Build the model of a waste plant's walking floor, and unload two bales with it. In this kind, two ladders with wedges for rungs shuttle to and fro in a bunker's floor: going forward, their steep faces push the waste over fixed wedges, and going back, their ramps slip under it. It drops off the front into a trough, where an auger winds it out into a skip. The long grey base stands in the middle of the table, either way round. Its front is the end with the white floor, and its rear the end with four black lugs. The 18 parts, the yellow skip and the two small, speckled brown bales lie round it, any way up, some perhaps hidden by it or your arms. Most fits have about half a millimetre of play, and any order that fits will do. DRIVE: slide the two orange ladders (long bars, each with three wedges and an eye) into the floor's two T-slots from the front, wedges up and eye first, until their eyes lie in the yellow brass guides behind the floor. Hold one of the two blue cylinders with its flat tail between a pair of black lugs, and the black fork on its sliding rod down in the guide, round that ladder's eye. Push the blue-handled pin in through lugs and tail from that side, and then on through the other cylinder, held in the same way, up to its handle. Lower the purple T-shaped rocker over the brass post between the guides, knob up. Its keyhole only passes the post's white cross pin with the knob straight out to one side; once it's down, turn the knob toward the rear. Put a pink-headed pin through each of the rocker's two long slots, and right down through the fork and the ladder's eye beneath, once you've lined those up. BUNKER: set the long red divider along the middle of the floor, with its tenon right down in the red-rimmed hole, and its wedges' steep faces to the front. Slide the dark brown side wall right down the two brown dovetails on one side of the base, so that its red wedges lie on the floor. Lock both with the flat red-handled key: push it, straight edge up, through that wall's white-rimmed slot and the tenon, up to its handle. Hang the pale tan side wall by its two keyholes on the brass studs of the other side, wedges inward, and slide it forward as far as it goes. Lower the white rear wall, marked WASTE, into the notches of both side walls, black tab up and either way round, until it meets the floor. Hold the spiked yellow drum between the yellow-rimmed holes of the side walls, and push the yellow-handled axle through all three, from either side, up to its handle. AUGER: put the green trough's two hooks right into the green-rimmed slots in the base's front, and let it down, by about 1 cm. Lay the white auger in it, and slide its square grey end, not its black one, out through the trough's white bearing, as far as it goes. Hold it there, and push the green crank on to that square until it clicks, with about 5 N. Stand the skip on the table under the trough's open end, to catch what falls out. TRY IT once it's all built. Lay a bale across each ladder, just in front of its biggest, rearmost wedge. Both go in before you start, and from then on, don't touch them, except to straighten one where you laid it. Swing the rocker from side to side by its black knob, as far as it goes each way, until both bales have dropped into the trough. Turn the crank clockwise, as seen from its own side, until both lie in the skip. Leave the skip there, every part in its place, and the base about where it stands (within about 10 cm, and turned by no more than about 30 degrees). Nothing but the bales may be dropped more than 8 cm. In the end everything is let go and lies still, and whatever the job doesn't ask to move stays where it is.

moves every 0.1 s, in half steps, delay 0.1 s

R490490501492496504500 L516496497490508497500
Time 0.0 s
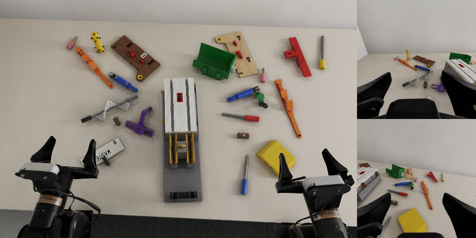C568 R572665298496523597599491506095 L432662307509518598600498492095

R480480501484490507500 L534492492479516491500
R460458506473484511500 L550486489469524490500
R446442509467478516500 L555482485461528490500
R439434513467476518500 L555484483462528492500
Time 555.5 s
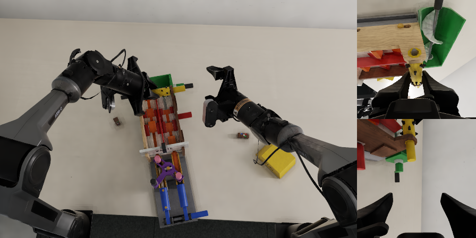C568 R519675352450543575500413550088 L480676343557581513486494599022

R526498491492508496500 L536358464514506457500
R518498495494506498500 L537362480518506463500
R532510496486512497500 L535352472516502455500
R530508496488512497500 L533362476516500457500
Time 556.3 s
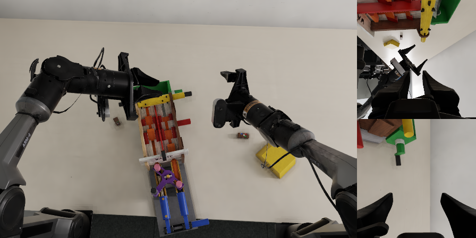C568 R530679349463557573503422563088 L484648333583553517482497598026

R567522488466534494500 L497476482497498482487
R565518487468534496500 L498494494498498494492
R561516483468534496500
R561516477468536496500
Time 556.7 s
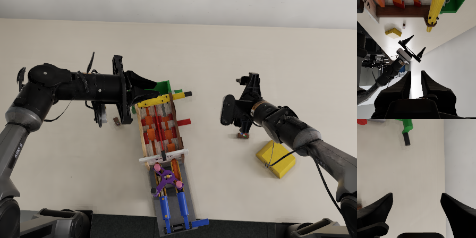C568 R541684345479573565513436576088 L484644330588545517481501598018

R559514473468534496500
R558514469468534496500
R554512465468534496500
R550512461466536496500
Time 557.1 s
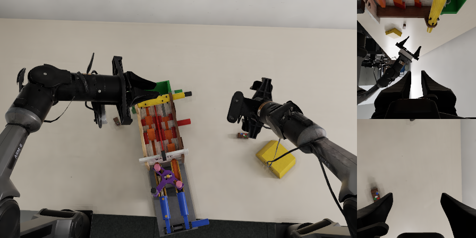C568 R550688340493584553525450583088 L484644329588545517480501598018

R548510457466536496500
R546508454466536498500
R545508450466536498500
R541506448466536498500
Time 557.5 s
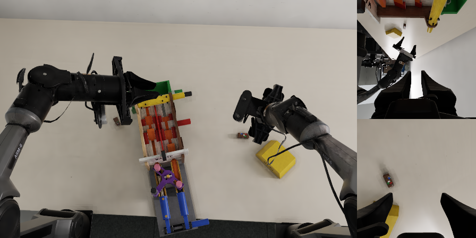C568 R558691332504593536540466585088 L484644329588545517480502598018

R537506444464536496500
R535504442464534496500
R533506440464534496500
R531508436462534494500
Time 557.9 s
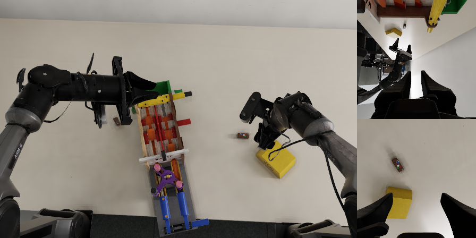C568 R564691323511598517555480581088 L484644329588545517480502598018

R529510434462534494500
R525510439464532494500
R521510445468528494500
R518508455474524495500
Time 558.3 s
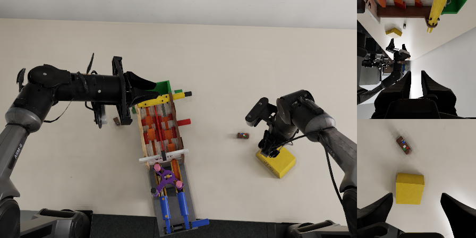C568 R568693313515599496568493573088 L484644329588545517480502598018

R512506469482516495500
R509510479486510497500
R507516484490506499500
R507518484490506499500
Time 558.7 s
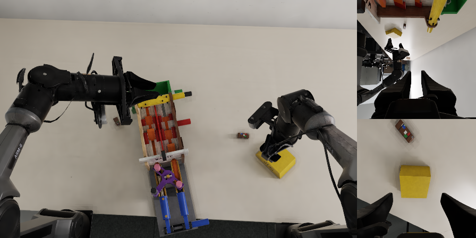C568 R569694308516598487573497568088 L484644329588545517480502598018

R507520484492506498500
R507520486492506498500
R507520486494504498500
R505518488494504498500
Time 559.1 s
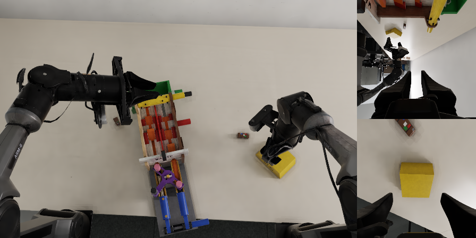C568 R570696306516597483574499567088 L484644329588545517480502598018

R506514492494504498500
R504510494
R502508496
R502506496
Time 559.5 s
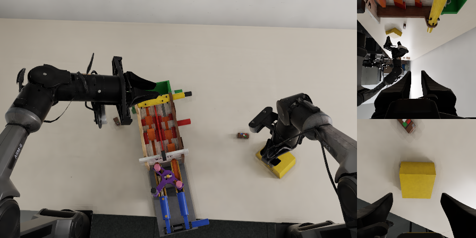C568 R571698305517597482575499566088 L484644329588545517480502598018

R502506496
R502504496
R502504498
hold
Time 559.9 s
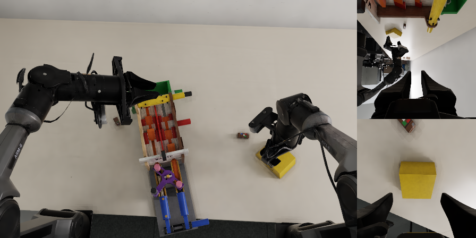C568 R571698305517597481575500566088 L484644329588545517480502598018

hold
hold
hold
R504516496 L509514487503512512504
R506532492 L517526473505520526500
